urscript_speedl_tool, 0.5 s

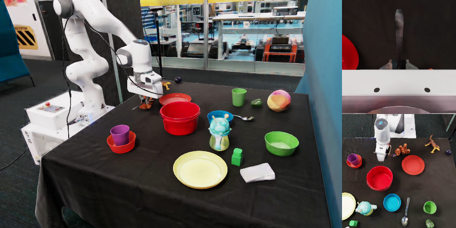R -154 441 1005, -3 100 -4, -80 0 59, 7. Camera 541, -3 46 89, 100 6 0

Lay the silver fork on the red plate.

speedl(in_tool([-0.140, -0.019, 0.016, 0.01, 0.05, -0.01]), a=5)
rq_move(255)
